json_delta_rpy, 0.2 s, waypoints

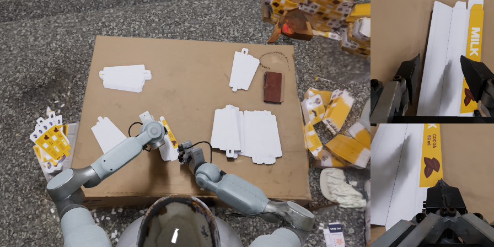R 472 23 10, 60 41 -69, 45 -88 -14, 0. L 520 121 32, 29 0 -96, 46 -88 13, 46. Camera 70 0 1389, 35 0 -94, 3 -100 1

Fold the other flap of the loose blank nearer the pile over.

{"right": {"position": {"x": -5.9, "y": 0.9, "z": -4.9}, "rotation": {"roll": 0.0, "pitch": 0.7, "yaw": 0.3}}, "left": {"position": {"x": -1.1, "y": 2.9, "z": -5.3}, "rotation": {"roll": 0.0, "pitch": -0.1, "yaw": 0.1}, "grip": 0.49}}
